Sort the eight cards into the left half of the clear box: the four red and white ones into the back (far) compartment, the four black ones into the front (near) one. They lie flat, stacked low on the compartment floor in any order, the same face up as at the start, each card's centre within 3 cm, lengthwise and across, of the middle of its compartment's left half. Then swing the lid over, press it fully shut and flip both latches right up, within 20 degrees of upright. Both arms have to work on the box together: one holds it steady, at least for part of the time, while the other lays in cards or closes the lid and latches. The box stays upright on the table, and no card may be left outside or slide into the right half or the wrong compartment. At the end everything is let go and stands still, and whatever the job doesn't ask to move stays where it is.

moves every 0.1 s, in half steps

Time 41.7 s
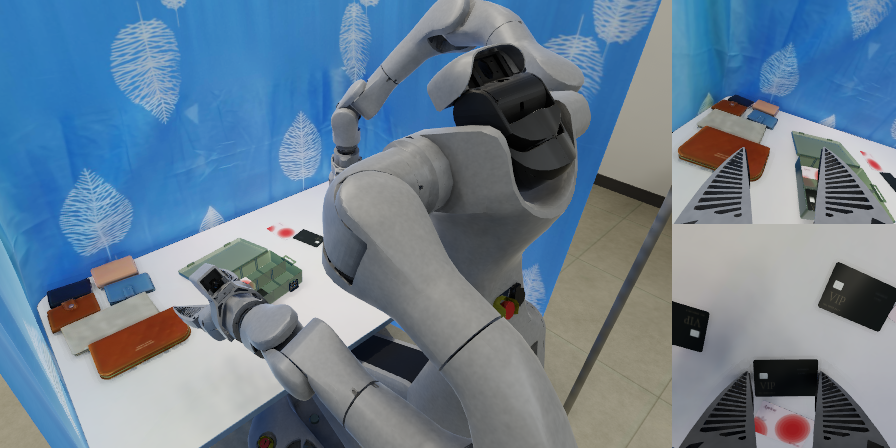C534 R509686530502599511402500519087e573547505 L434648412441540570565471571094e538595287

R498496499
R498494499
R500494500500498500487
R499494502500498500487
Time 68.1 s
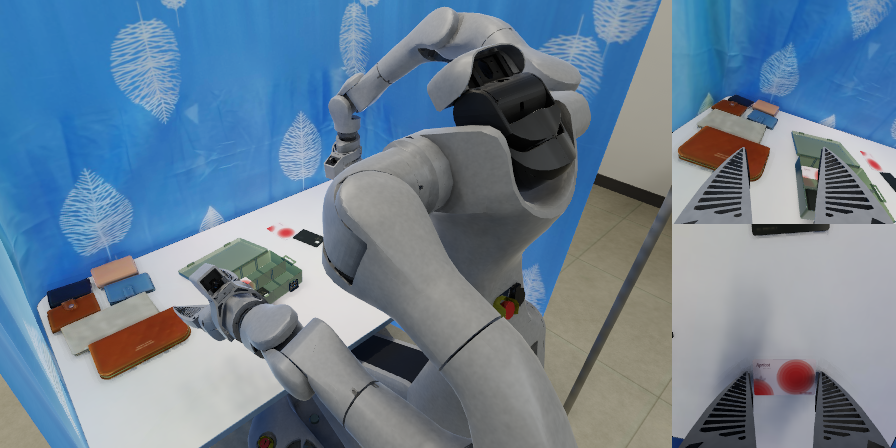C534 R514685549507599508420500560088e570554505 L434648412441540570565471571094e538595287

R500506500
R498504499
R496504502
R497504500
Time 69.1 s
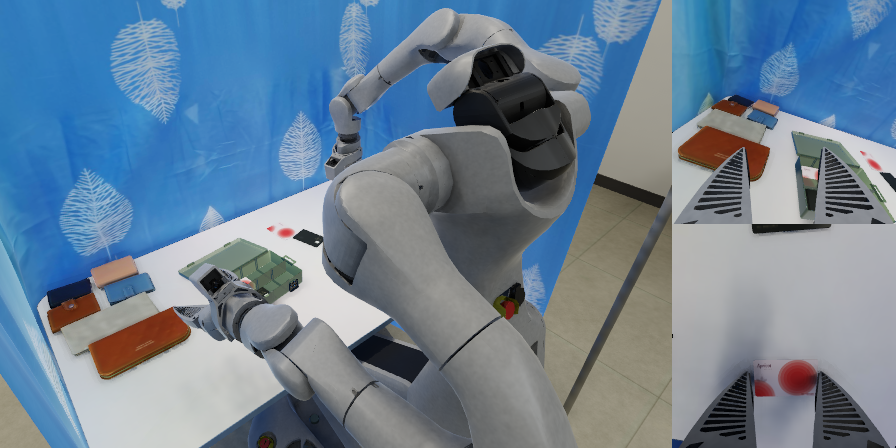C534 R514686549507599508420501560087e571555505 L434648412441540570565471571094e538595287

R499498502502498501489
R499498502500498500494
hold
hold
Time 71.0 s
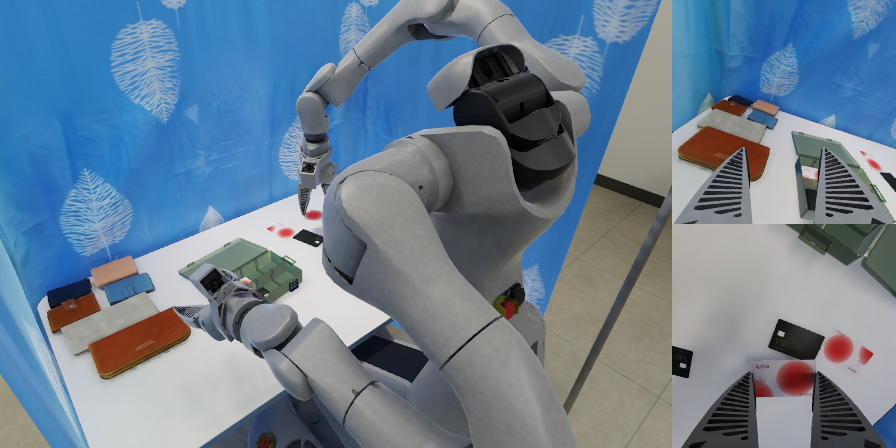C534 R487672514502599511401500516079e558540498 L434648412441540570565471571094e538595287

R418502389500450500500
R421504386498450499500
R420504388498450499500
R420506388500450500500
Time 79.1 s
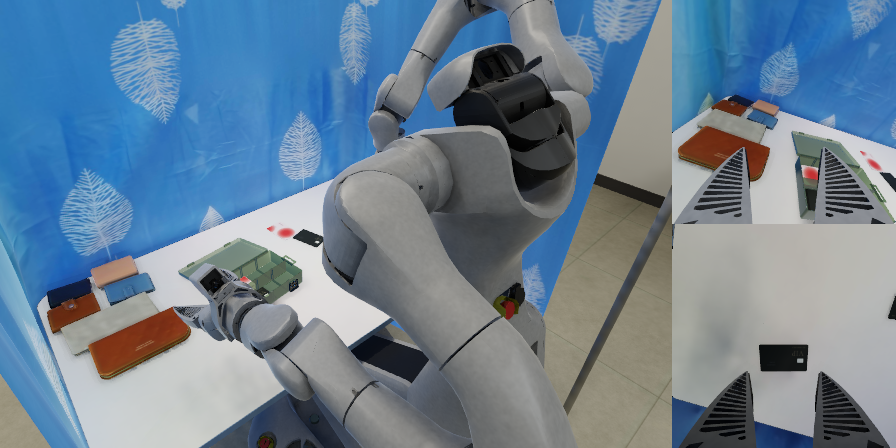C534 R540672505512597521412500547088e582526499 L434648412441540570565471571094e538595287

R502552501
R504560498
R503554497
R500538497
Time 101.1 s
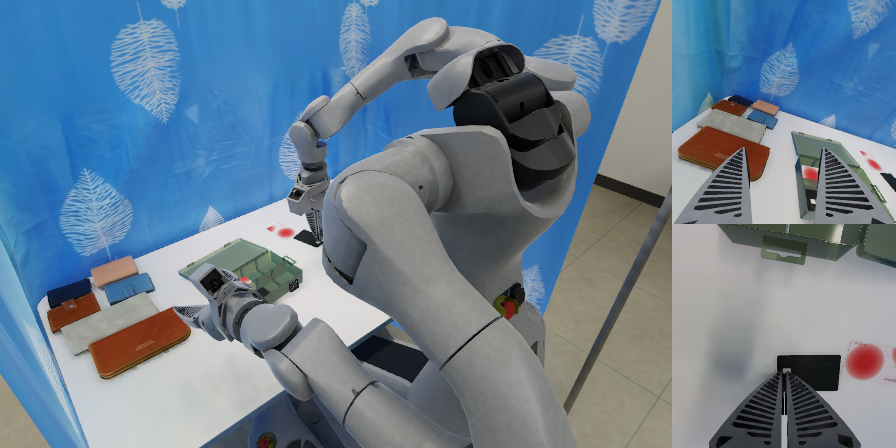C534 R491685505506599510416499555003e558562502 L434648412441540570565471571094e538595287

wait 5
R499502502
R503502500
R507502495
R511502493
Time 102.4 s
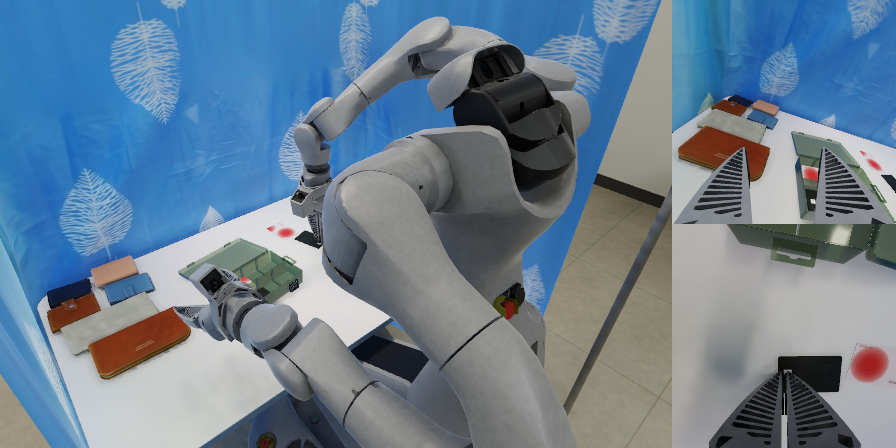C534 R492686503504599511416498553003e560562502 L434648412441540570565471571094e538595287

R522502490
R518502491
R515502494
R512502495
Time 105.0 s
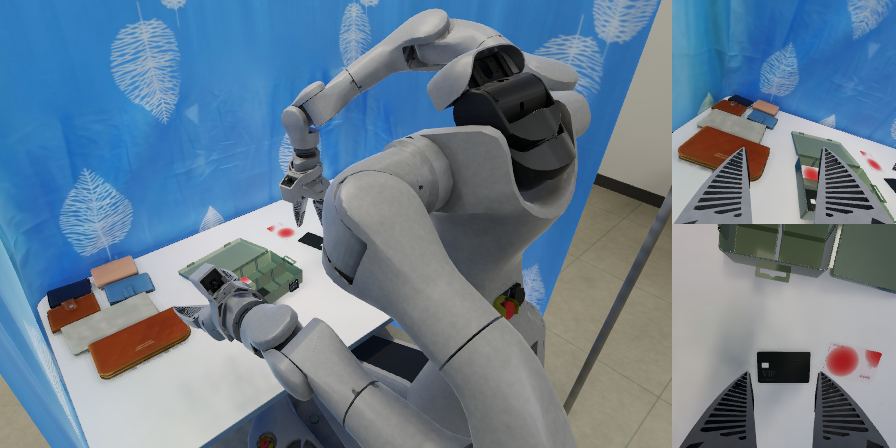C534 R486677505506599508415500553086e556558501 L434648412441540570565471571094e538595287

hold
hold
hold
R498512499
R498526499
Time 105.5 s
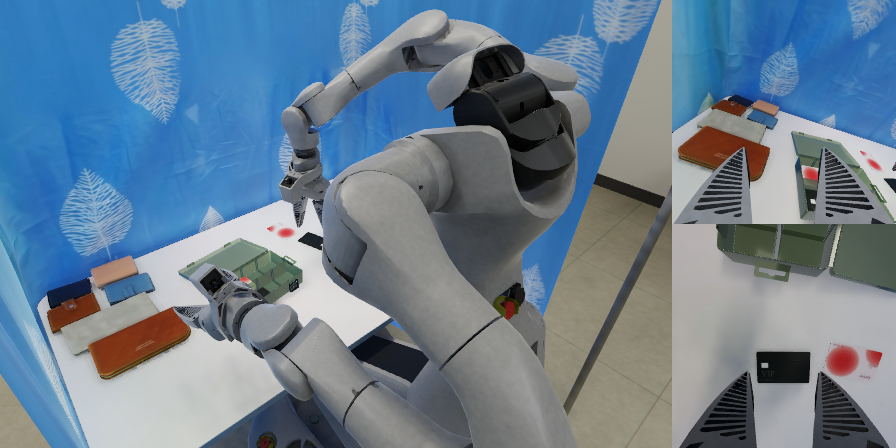C534 R486678505506599508415500553086e556559501 L434648412441540570565471571094e538595287

R498532499
R500532500
R502526501
R503522503
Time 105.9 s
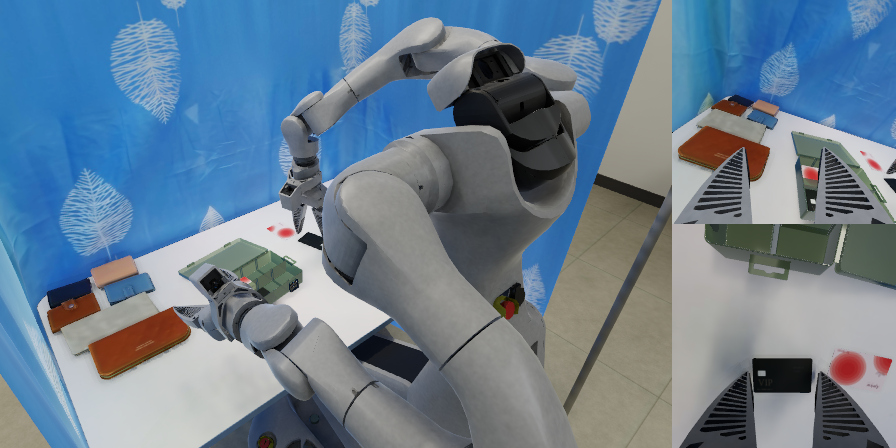C534 R485683505505600508415500553086e555562500 L434648412441540570565471571094e538595287

R503518503
R503514503
R503512503
R503510503
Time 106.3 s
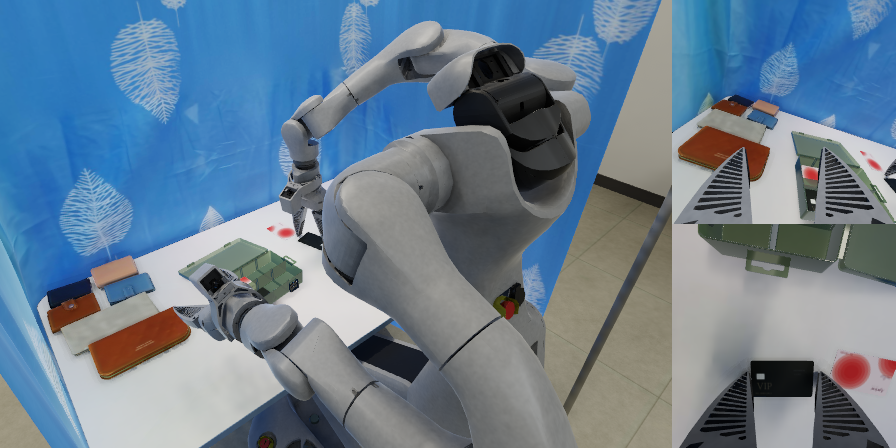C534 R485685505505600508415500553086e555564500 L434648412441540570565471571094e538595287

R503508503
R503508503
R503506503
R505504504
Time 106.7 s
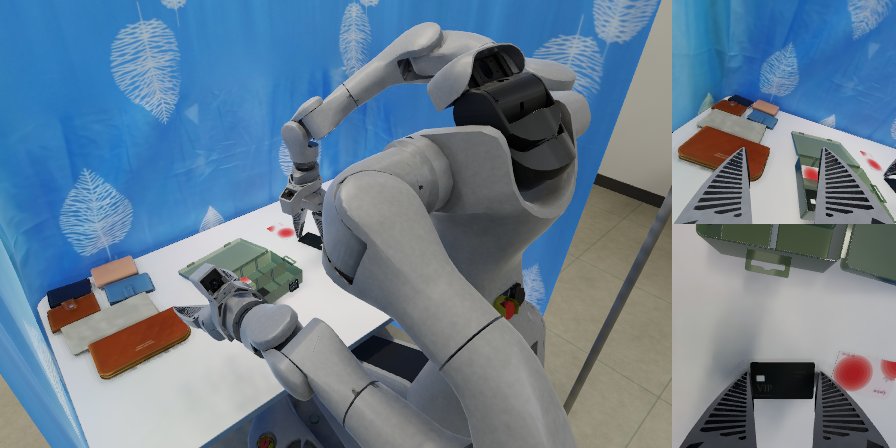C534 R485686505505600508415500553086e555564500 L434648412441540570565471571094e538595287

R503504505
R502504504
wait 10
R502500501
R500498500
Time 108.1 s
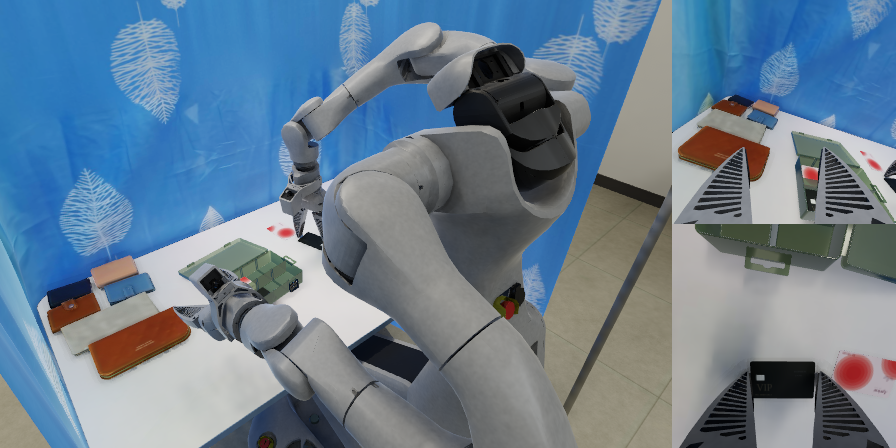C534 R485686505506600508415500553086e555564500 L434648412441540570565471571094e538595287

R500498500502498501489
R500498500502498501489
R500498503500500500493
R499500504
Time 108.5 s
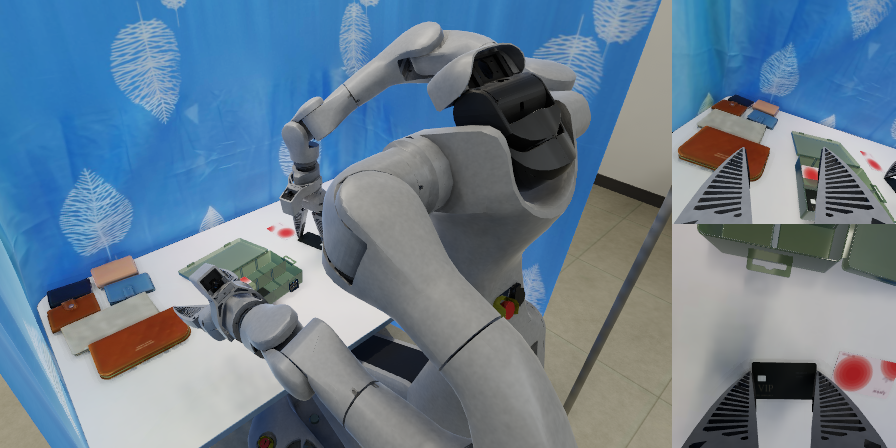C534 R485686505505600509415500552079e555564500 L434648412441540570565471571094e538595287

R500500503
hold
R503500500501500498506
hold
hold
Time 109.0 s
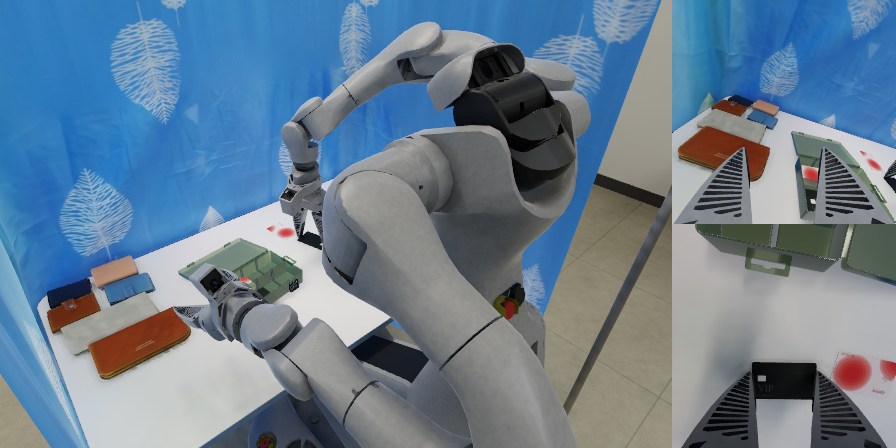C534 R485686505505599509415500552079e555564500 L434648412441540570565471571094e538595287

hold
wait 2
R496476492
R493450484
R474432457499488502500
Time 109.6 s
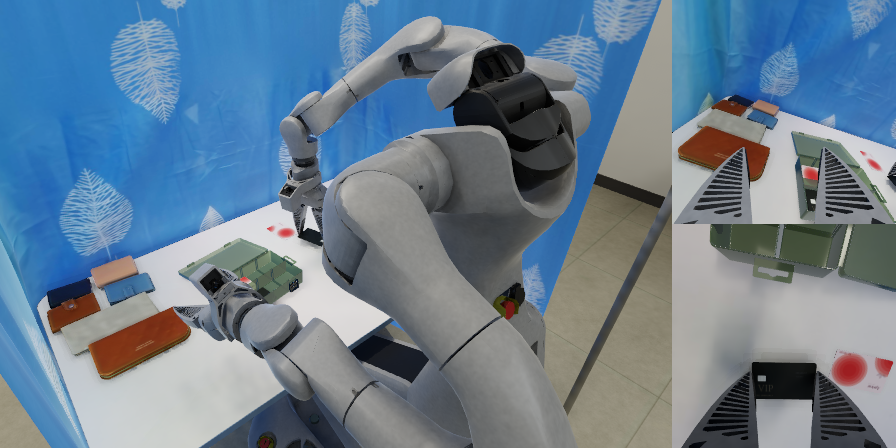C534 R486682504506599509415501553079e554561500 L434648412441540570565471571094e538595287

R462430436499478502500
R453452419499460502500
R450476413500446503500
R451490406499438502500
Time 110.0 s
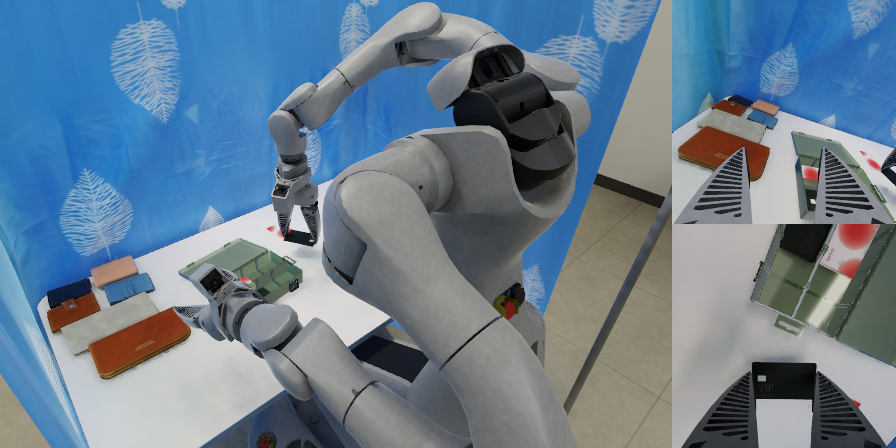C534 R477673488503599511403500525079e549554496 L434648412441540570565471571094e538595287

R452496405500436500500
R452500405500436500500
R455500404498438499500
R454498406498438499500
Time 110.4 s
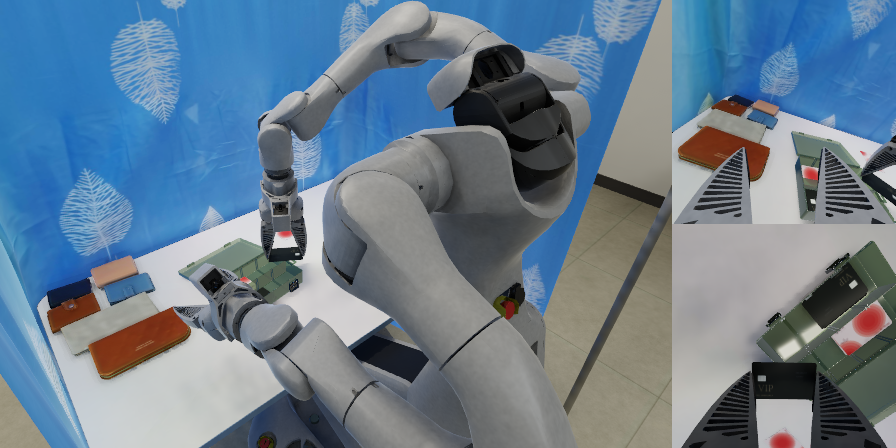C534 R468673470499599511402501482079e541553490 L434648412441540570565471571094e538595287

R452498405499438502500
R454500403499438502500e455494457
R455502402497438500500e455498451
R457500414500442500500
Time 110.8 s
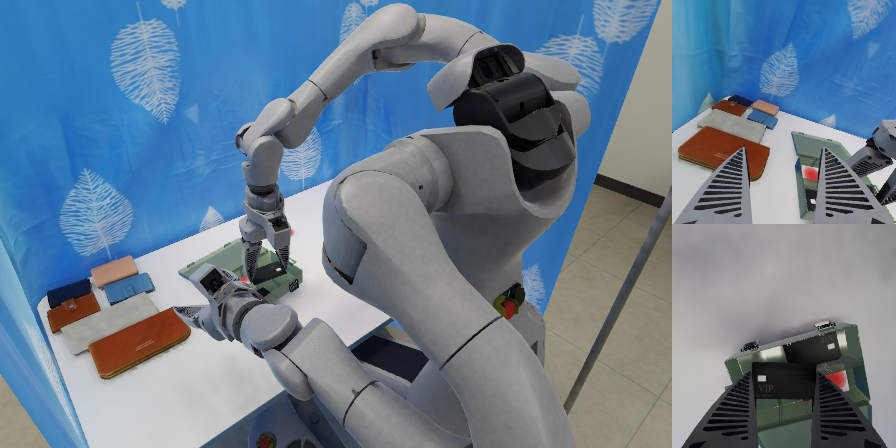C534 R459673453494599509418500443079e533552483 L434648412441540570565471571094e538595287

R462500421500448500500
R472500437498462499500
R482502453498474499500
R491500474498486499500
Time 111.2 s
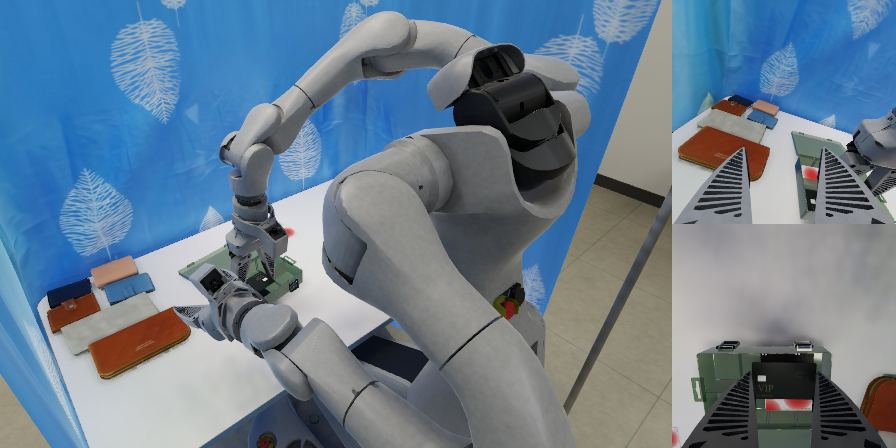C534 R454673443492599508433501425079e528554477 L434648412441540570565471571094e538595287

R496500486497494500500
R500500494
R500500494
R498498496
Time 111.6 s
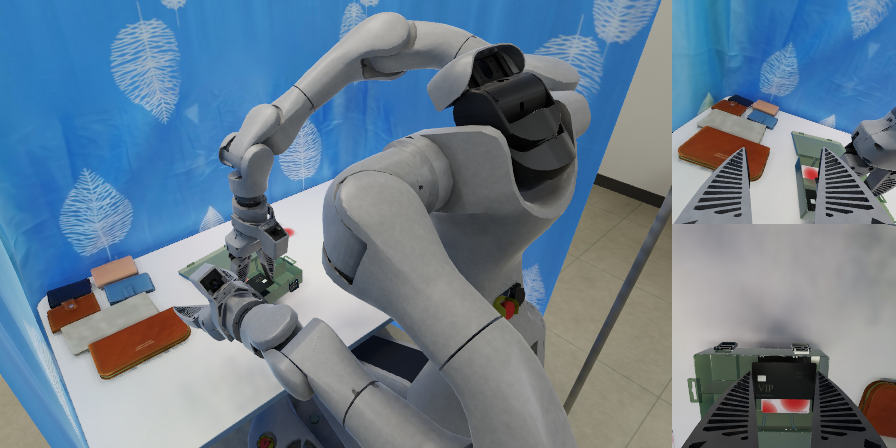C534 R454673442492599507434500424079e528555477 L434648412441540570565471571094e538595287

R497498497
R498498496
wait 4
R501518498
R501538498
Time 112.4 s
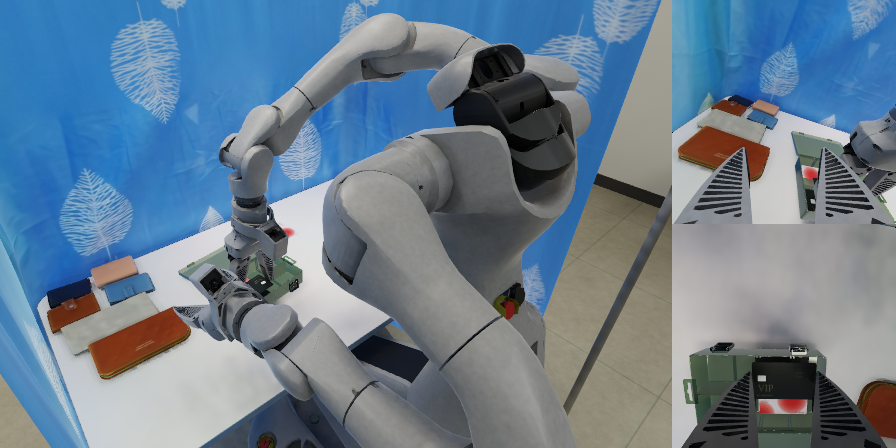C534 R454675441492599506435499424079e528556477 L434648412441540570565471571094e538595287

R503544503
R502540501
R500532503e500536503
R500526503e502536504
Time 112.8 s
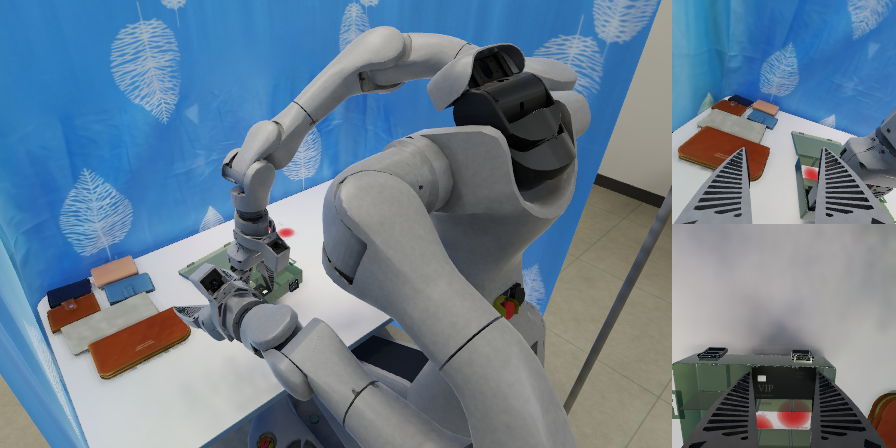C534 R454682441492599507436500424079e527561476 L434648412441540570565471571094e538595287

R502514501500502500514
R500504503500502500508
hold
hold
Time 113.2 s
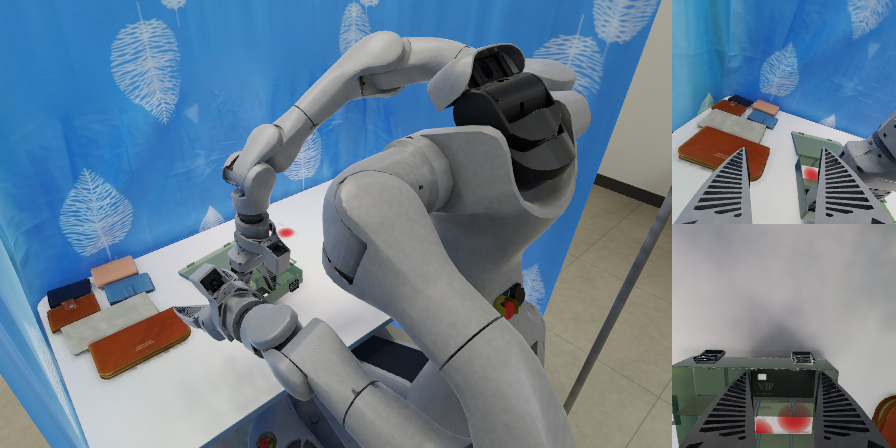C534 R454683441492599506435500424088e528563477 L434648412441540570565471571094e538595287

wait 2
R499470502
R499440502
R500434513500506500500
R503442524500512500500
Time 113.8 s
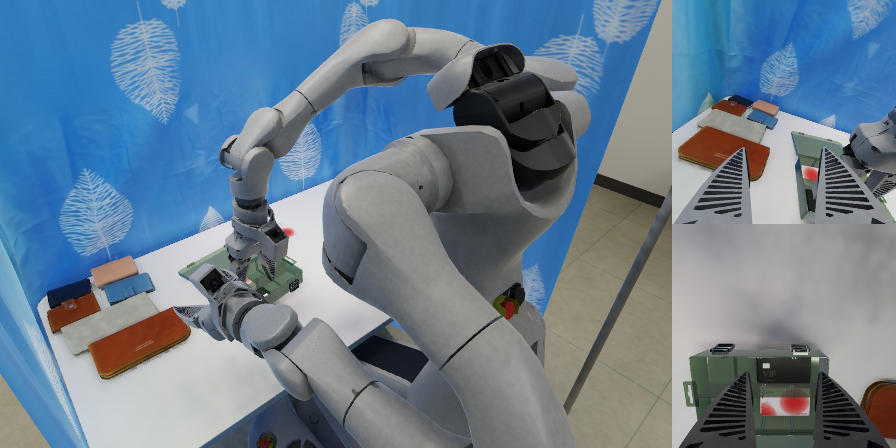C534 R454674442492599506434500425088e528558478 L434648412441540570565471571094e538595287

R506468549498528499500
R505488572497542500500
R508502596496556502500
R513508608496562499500
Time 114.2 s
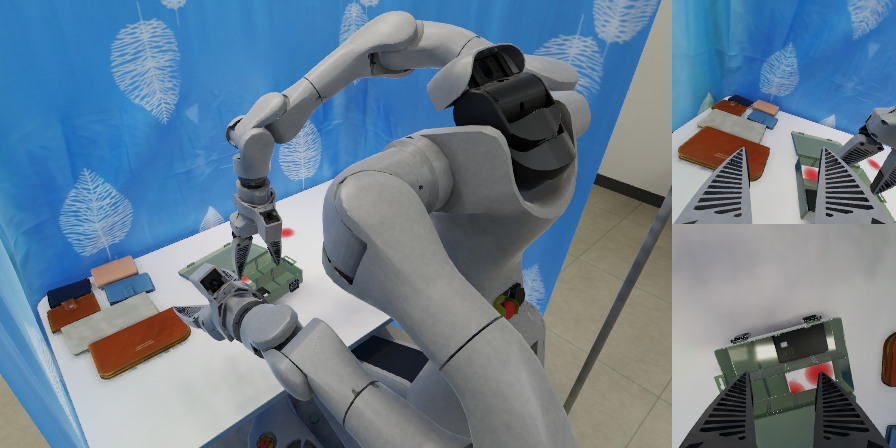C534 R455670457494600506414498450088e534556484 L434648412441540570565471571094e538595287

R514510611494566498500e531498531
R514510611493566499500e528498526
R507502616496564502500
R508504617496566502500
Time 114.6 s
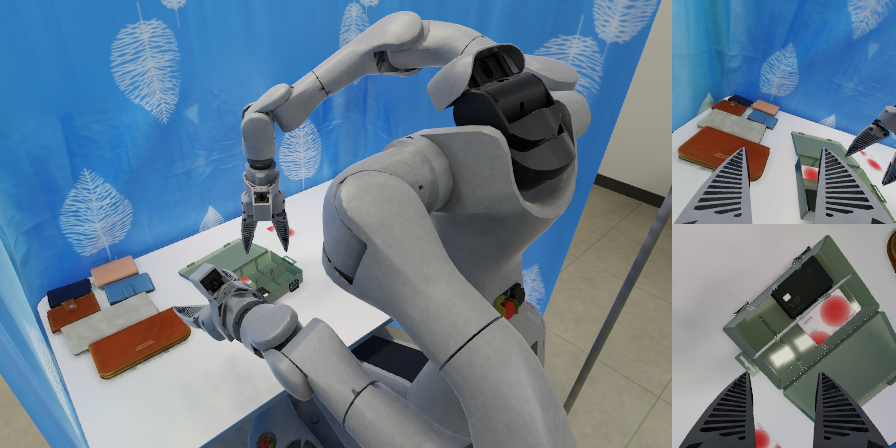C534 R457672478496600504400496493088e539557490 L434648412441540570565471571094e538595287

R512510613493566499500
R515512612494566498500
R515512609493566499500
R515510607493566499500
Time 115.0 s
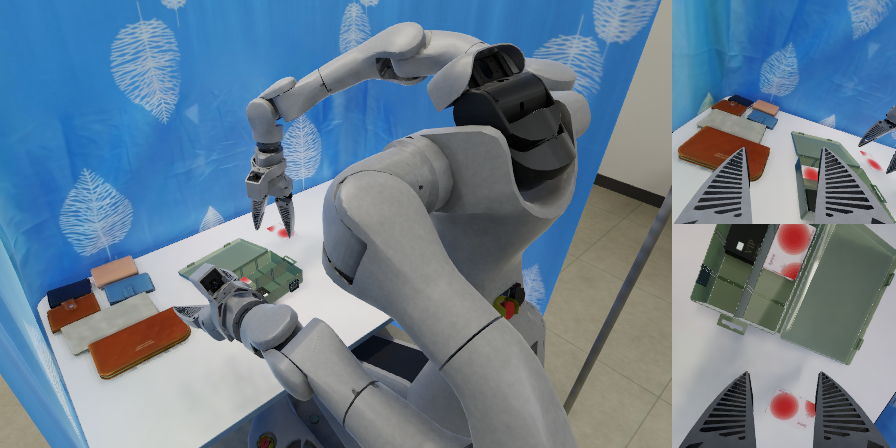C534 R459673498498600501405497532088e542563492 L434648412441540570565471571094e538595287

R513510600493562499500e495530496
R510510590494556500500e488532487
R504506566497540500500
R505506544498528499500
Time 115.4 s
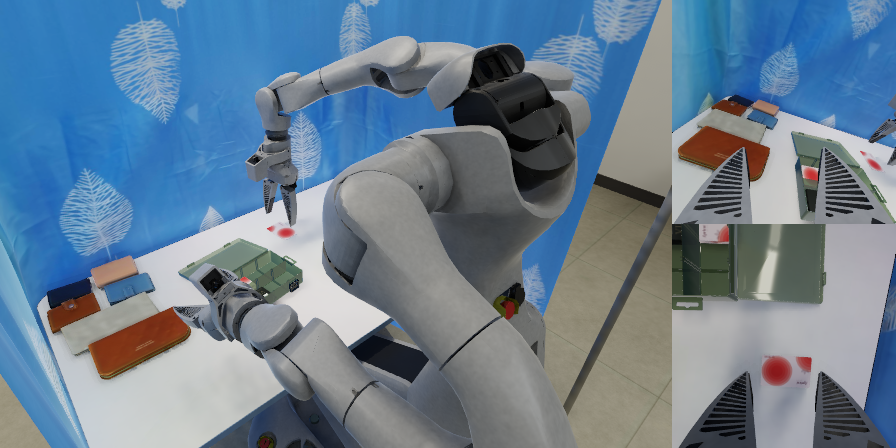C534 R461674518497600498425499567088e541569491 L434648412441540570565471571094e538595287

R501504514498512499500
hold
R497502495
R497500495
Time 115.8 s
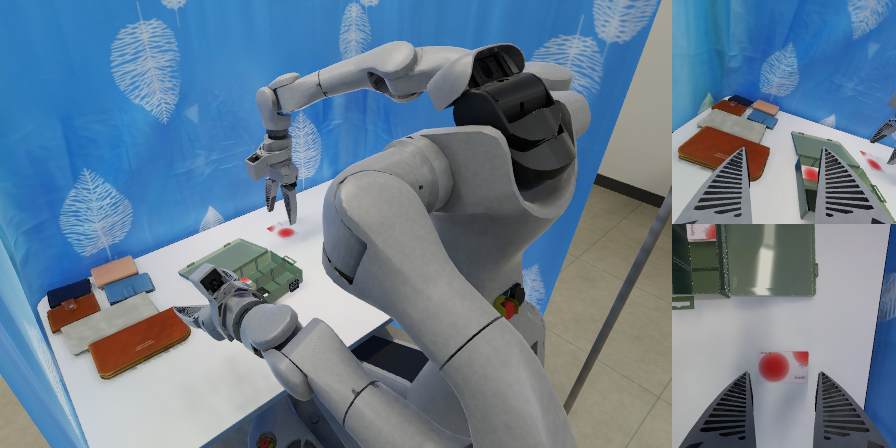C534 R462675519498600498428500569088e540571490 L434648412441540570565471571094e538595287

R497500495
R498500496
hold
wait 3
R498520499
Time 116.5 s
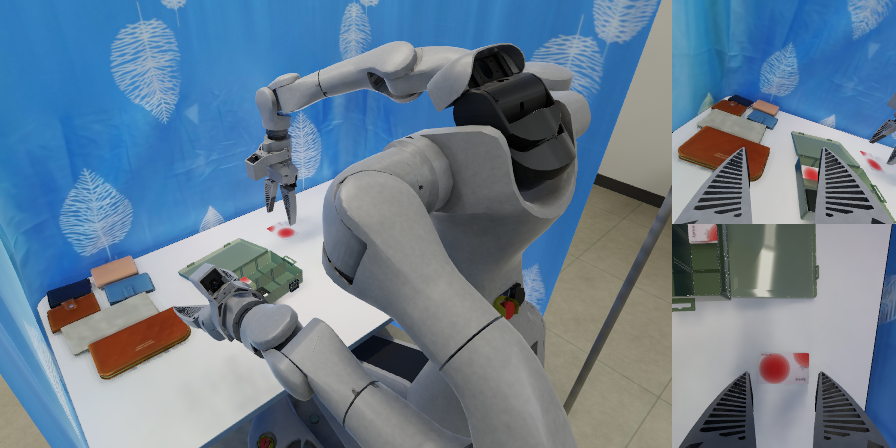C534 R461675518498600498428500569088e540572490 L434648412441540570565471571094e538595287

R497540500
R500546500
R503540503
R503526505
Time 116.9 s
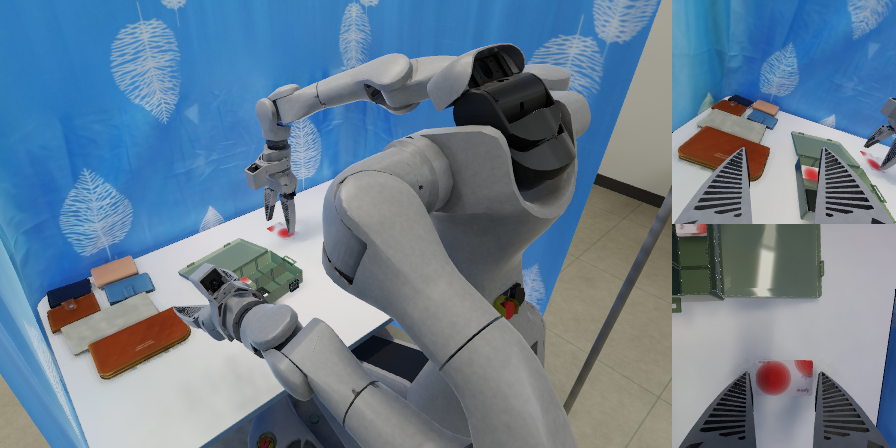C534 R460682517497600497428500569088e538577487 L434648412441540570565471571094e538595287

R503518505
R505512507
R505512507
R504512508
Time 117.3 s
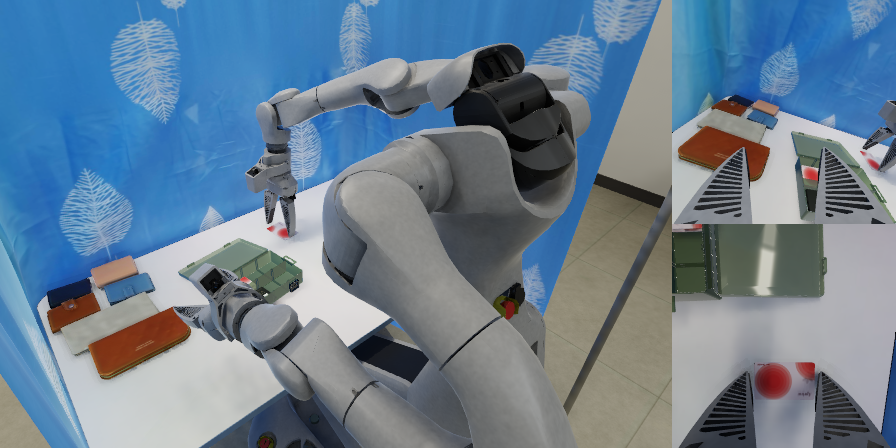C534 R460684517497600497428500569088e538579486 L434648412441540570565471571094e538595287

R504512508
R504510508
R505510507
R506508505e500496500
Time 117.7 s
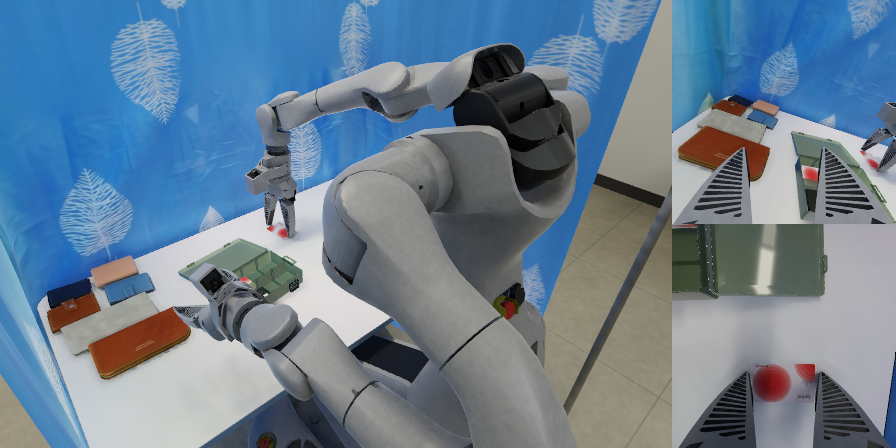C534 R460686517497600497428500569088e538580486 L434648412441540570565471571094e538595287

R506508508
R500500500500500500500
hold
hold
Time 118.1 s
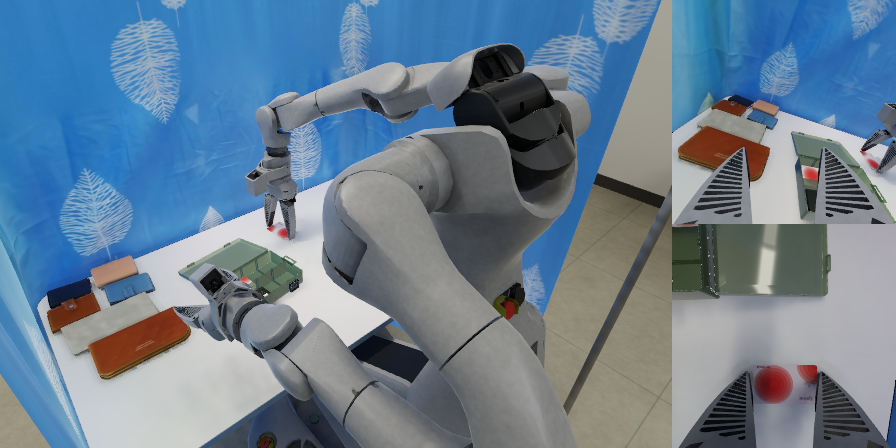C534 R460686517498600497427500569088e538581485 L434648412441540570565471571094e538595287

R499498504
R502498510
R506500515503502500500
R505504512
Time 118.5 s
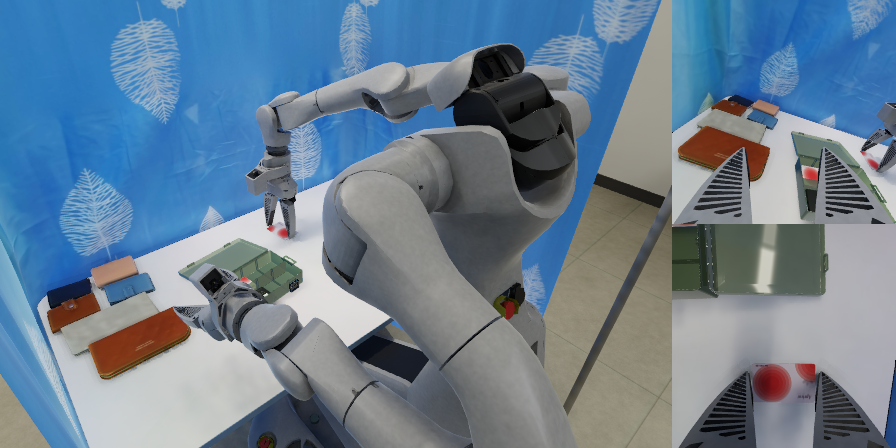C534 R460686518497600497428500569088e538581485 L434648412441540570565471571094e538595287

R505504510
R504504508
R505506504
R505504504
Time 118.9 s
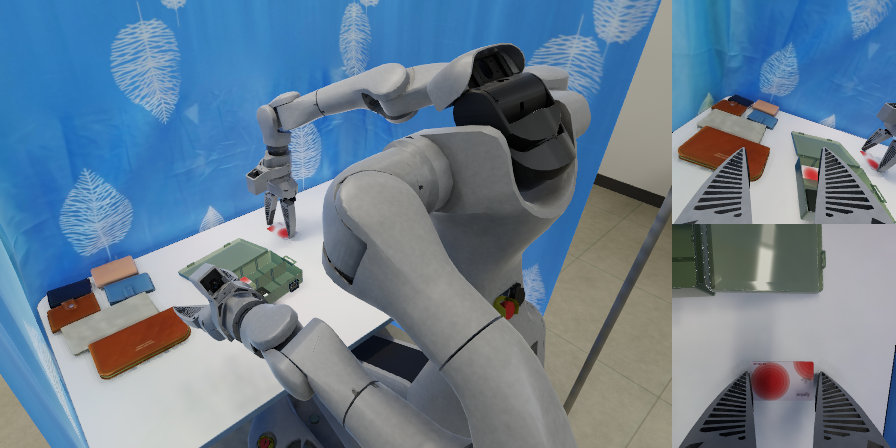C534 R460686518497600497428500570088e538581485 L434648412441540570565471571094e538595287

R505504504
R503502505
R505502504
R503502503
R503502503
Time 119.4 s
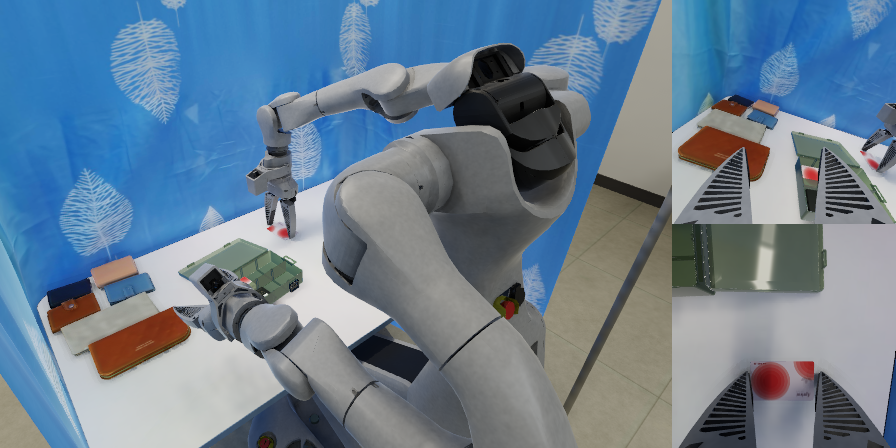C534 R461686518497600498428500569088e538581485 L434648412441540570565471571094e538595287

R503502503
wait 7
R500500503
R500496503
R499498502500500500488
R500498500500500500488
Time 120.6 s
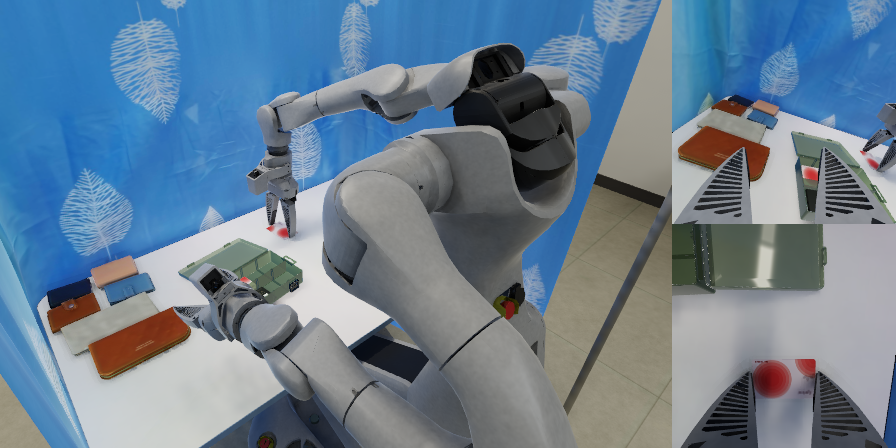C534 R461686519498600498428500570081e537581485 L434648412441540570565471571094e538595287

R496498502500500500494
hold
Re502496501
Re503492505
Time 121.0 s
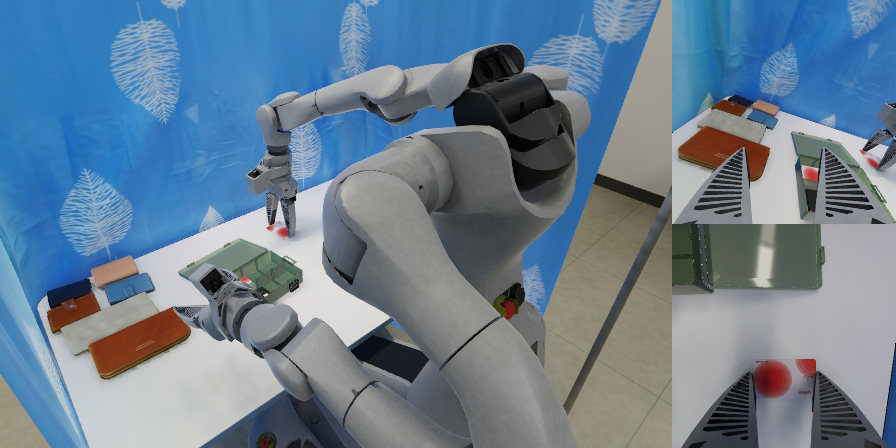C534 R461686519498600498428500570079e537581484 L434648412441540570565471571094e538595287

R498496499500500500506
hold
hold
hold
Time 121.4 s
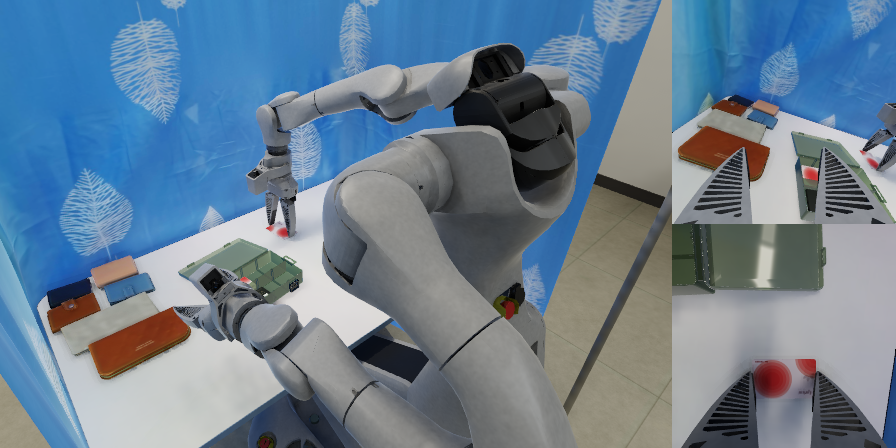C534 R461686519498600498428500570079e537581485 L434648412441540570565471571094e538595287

hold
hold
R496476492
R494452482
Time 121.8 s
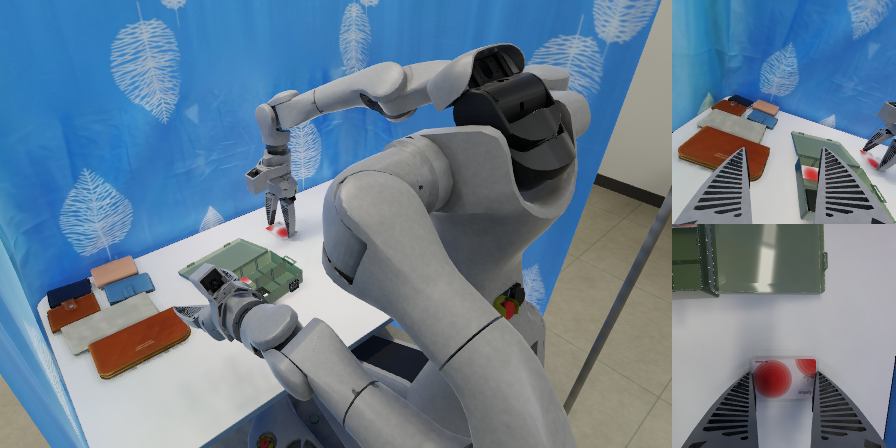C534 R461684517499600497428501570079e537577485 L434648412441540570565471571094e538595287

R486432464503488503500e511414527
R478426445503476503500
R474444431504460501500
R470468427504448501500
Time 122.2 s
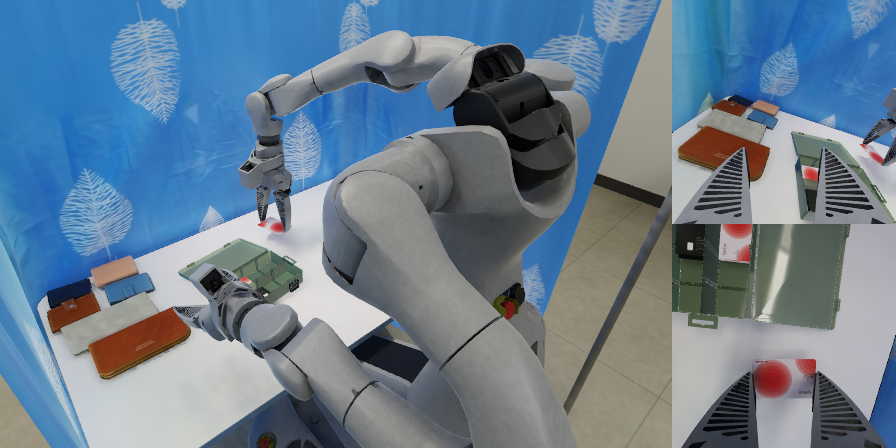C534 R457674506499600499416499554079e538564488 L434648412441540570565471571094e538595287

R471486420504440501500
R473494420504438501500
R475498421504436501500
R475498421504436501500
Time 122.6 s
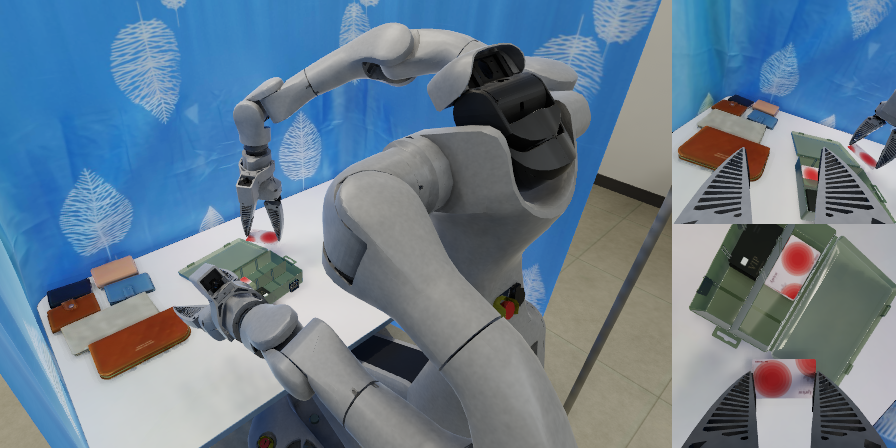C534 R452673490498600501401498515079e535560486 L434648412441540570565471571094e538595287

R475500418504438501500e475480471
R476500417506438500500e472486468
R474496416506436500500
R473498414504438501500
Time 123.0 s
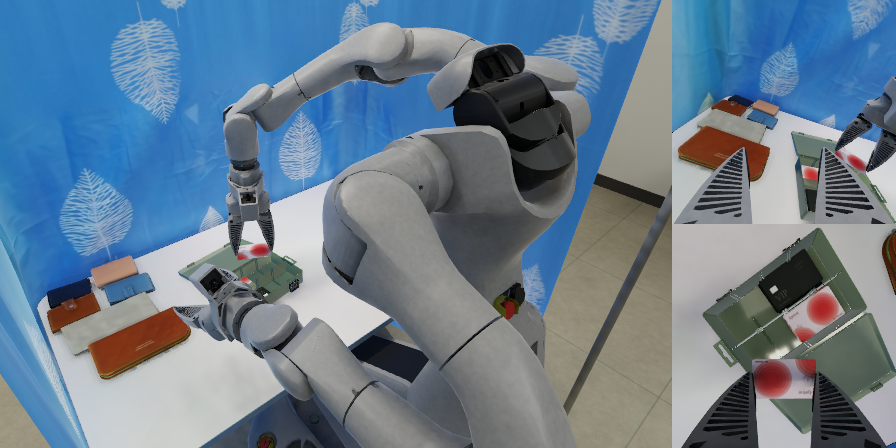C534 R448673475497600504404499472079e530558480 L434648412441540570565471571094e538595287

R474500416503438500500
R474498413503438500500
R478502418503442500500
R481502424503448500500
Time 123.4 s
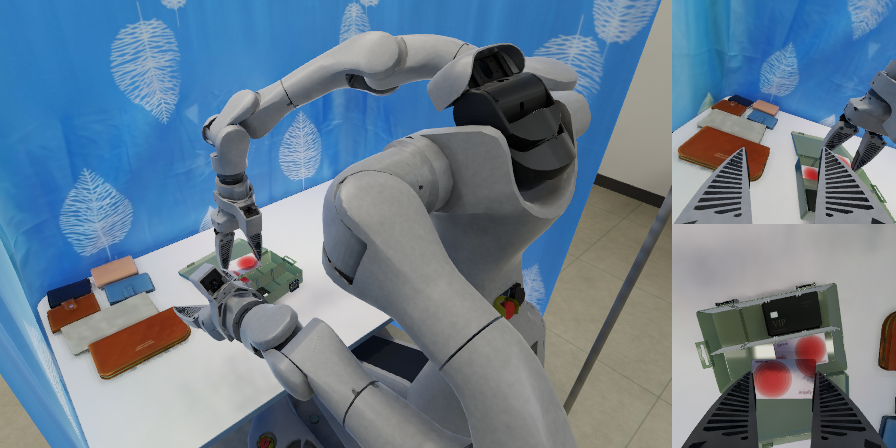C534 R443673460495600506423500437079e525561472 L434648412441540570565471571094e538595287

R487502444500462500500e485532474
R491502458500474500500e491532482
R501506483498488499500
R504504493
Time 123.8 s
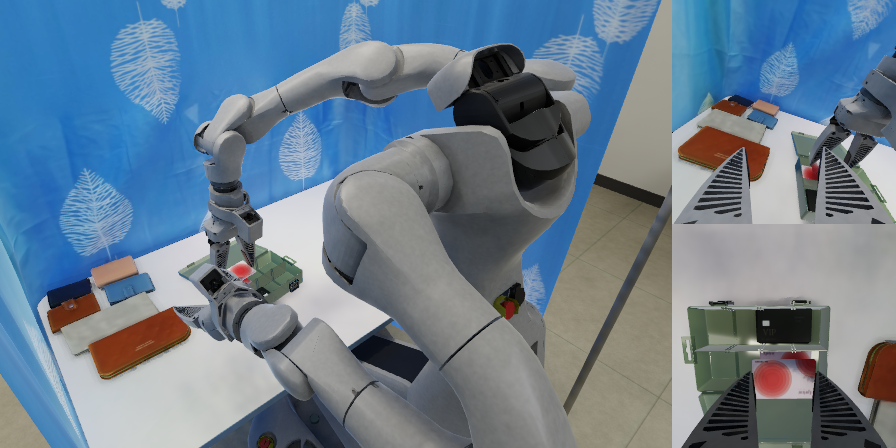C534 R441673453495600505433500426079e523565469 L434648412441540570565471571094e538595287

hold
hold
hold
R501516496
R502534491
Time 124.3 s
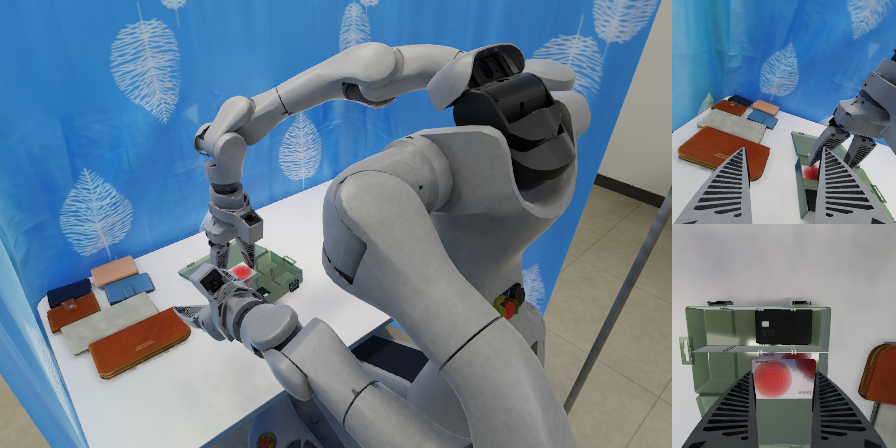C534 R441675453495600505434500425079e523566469 L434648412441540570565471571094e538595287

R504542493
R501542498
R499532502e502540494
R500526500e503538497 Le488494492
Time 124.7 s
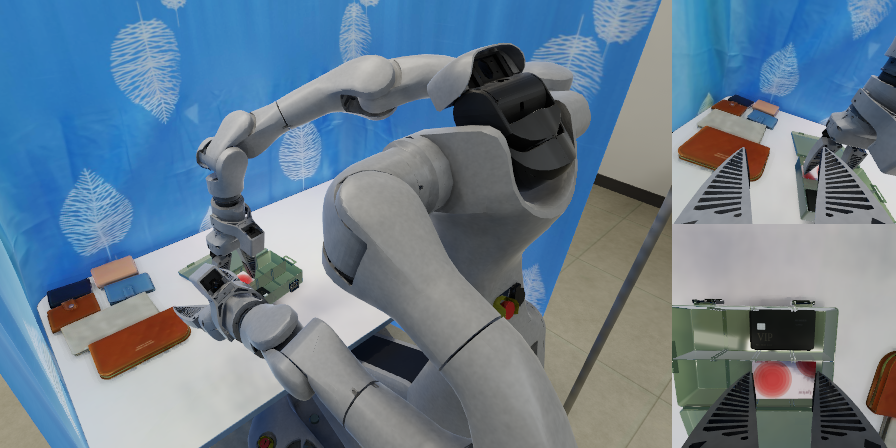C534 R441681452494600505434500424079e523572467 L434648412441540570565471571094e537595287

R504518501500504500514 Le488494492
R503508503500502500508
hold
hold
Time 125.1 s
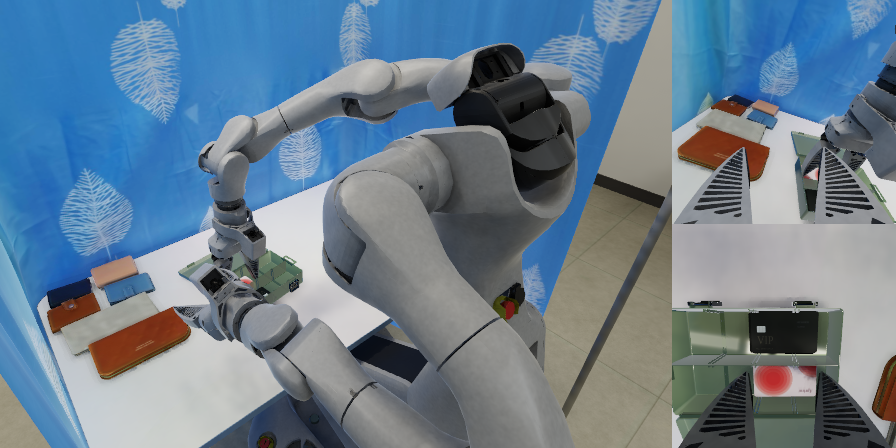C534 R442683452495600505434500425088e523574468 L434648413441540570565471570094e536594286

hold
hold
R497472500
R498444499
R507434504502500501460
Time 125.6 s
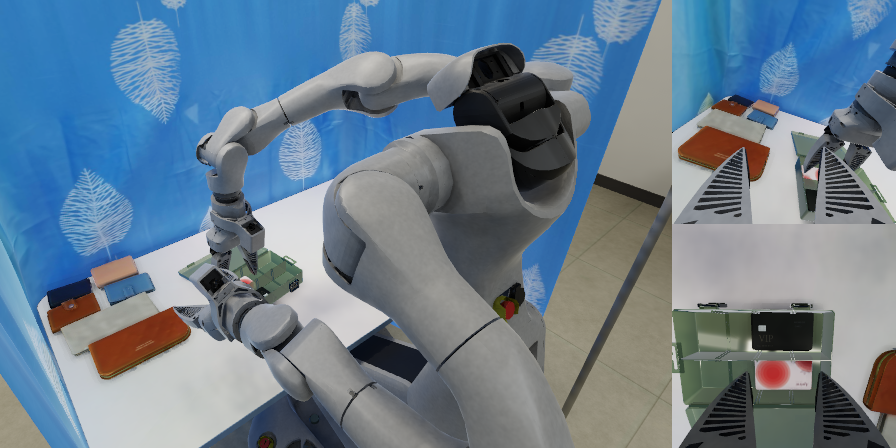C534 R442677452495600505434500425078e524569470 L434648412441540570565471570094e536595286

R515440510502502501460
R540462521505502504460 L494504510509496489500
R564484530506502505481 L488510521520494480500e485536511
R593496548509502508488 L478518539529492469500e475564526
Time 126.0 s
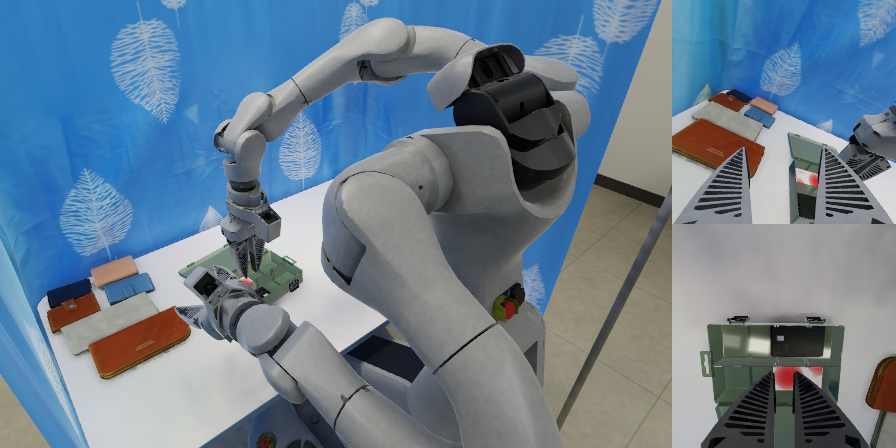C534 R452672454492599507434500425024e531556480 L433649415443539572559457569094e534599288

R611498555509502511500 L471522549534492460500
R609496550509502511500 L467520561537496456500
R599494547511502509500 L463518566539498454500
R570496535508502506500 L461518571536500452500
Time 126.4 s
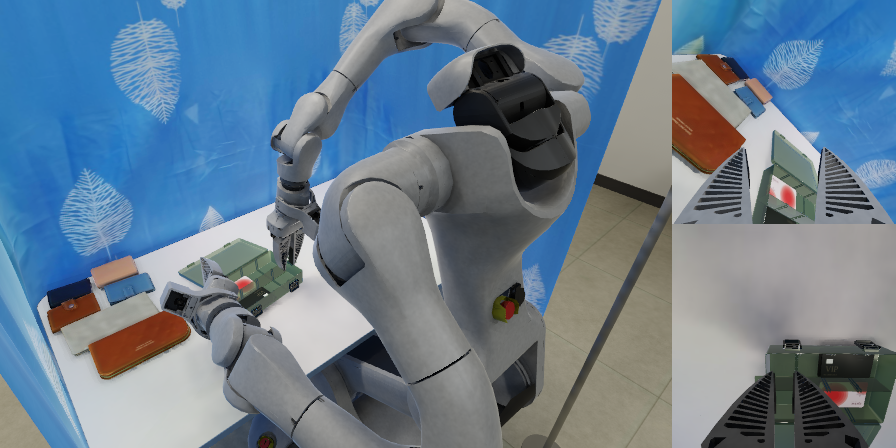C534 R472673462486598513434500425024e544542491 L427654426453536580536424555094e525615297

R546496523503502505500 L460518576534504450500
R522498514 L456518583533510449500
R508498509 L452522588528512448500
R500498506 L450528586522518458500
